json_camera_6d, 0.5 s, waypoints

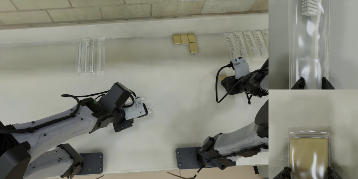R 389 -31 748, -10 -12 99, 97 -23 7, 34. L -16 110 698, 42 23 88, 31 88 -37, 17. Camera 702, -2 -39 -92
{"right": {"position": [0.389, -0.031, 0.748], "rotation": [-0.220, -0.966, -0.137, 0.970, -0.231, 0.073], "gripper": 0.034}, "left": {"position": [-0.016, 0.110, 0.698], "rotation": [0.854, -0.427, -0.297, 0.309, 0.876, -0.371], "gripper": 0.017}}

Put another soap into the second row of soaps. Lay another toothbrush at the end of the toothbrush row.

{"right": {"position": [0.372, -0.061, 0.710], "rotation": [-0.209, -0.968, -0.138, 0.973, -0.220, 0.068], "gripper": 0.000}, "left": {"position": [-0.038, 0.071, 0.659], "rotation": [0.822, -0.504, -0.264, 0.399, 0.842, -0.364], "gripper": 0.000}}
